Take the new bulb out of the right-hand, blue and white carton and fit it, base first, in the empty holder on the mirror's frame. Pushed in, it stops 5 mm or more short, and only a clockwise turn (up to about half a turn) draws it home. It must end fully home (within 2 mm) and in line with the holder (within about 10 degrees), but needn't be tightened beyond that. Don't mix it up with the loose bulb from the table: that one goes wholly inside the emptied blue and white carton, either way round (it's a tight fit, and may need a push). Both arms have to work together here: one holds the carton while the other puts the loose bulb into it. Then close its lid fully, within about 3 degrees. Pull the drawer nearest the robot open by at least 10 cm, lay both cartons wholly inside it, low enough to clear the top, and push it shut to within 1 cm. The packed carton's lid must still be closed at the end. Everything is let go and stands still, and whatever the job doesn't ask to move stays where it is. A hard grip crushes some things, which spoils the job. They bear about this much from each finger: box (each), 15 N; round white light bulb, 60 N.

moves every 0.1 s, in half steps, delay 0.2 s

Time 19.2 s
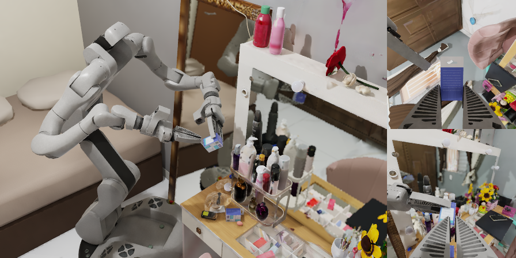C534 R501748595594533498500492400011e349755589 L521752598509521403551583523052e473751752

R478500516473502484500 L499464498496500501500
R481498511473504482500 L499464498
R480498509471504483500 L499466498496502499500
R482498510471504483500e476452479 L501464497
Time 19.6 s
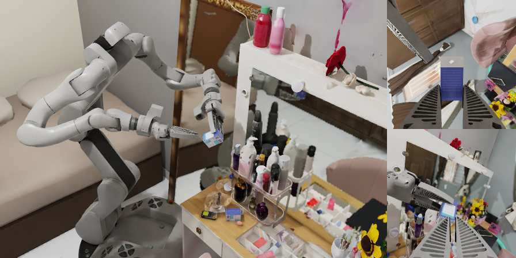C534 R498745596598517489495471404011e332742593 L521746598509520402551583521052e475750752

R484496508471504483500 L501464497
R486494507470502481500 L502466499498500501500
R486494507470504481500 L499464498
R489494506470504481500 L499464498496500499500
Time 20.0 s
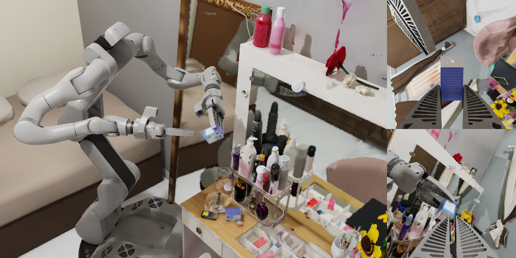C534 R494742597599500484486452414011e327734591 L521740597508518402551584520052e476749751

R494486502469504479500 L501462497
R501484502469504479500 L501462497496500501500
R504484501469504479500 L504462499
R508480499467504480500 L504462499496500499500
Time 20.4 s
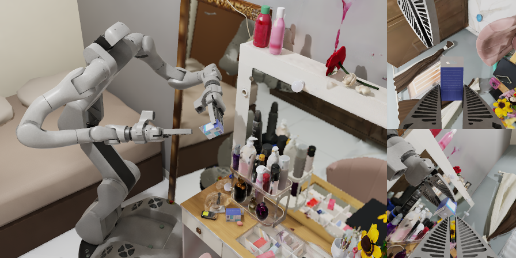C534 R492741598597482483475437427011e329735588 L521734597508517402551584519052e478748751

R509480501467504480500 L502462499
R508480499469504477500e527540512 L501464497496500501500
R508480497469504477500e527544518 L501464497
R508480497469504479500 L502464499496500499500
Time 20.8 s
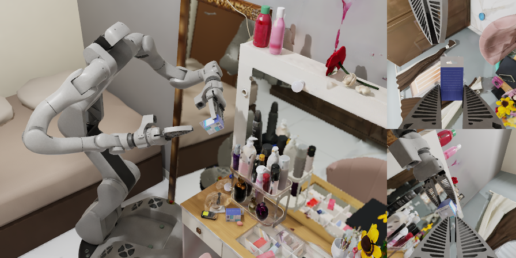C534 R493737598593465487464426444011e334741587 L521728597508515401551585517052e479746750

R508482497469504479500 L502462499
R506482500469504477500 L501462497496502499500
R506480500469504477500e534542520 L501462497
R508480499469504477500e536542523 L502466499496500501500
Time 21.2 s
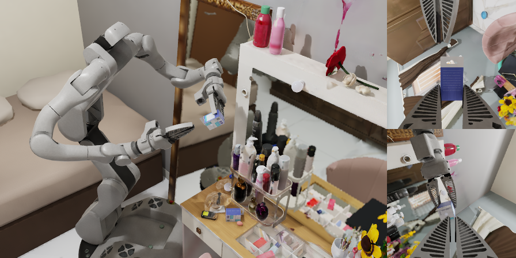C534 R494734598586449494451422462011e340748588 L522722597508513401551585515052e481745749

R508480493469504479500 L502466499
R507478495469504479500 L502464499
R506478498469504477500e545532507 L501462497496500499500
R506486498480502486500e530526513 L501476497
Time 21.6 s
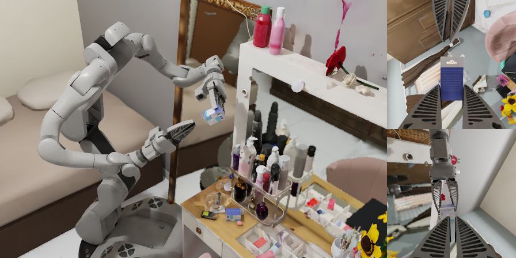C534 R495730598577437505438423481011e347754590 L522717597507512401550585514052e483744749

R504492494496502495500 L500488500
R502496499 L500492500
L500492500
L499492498
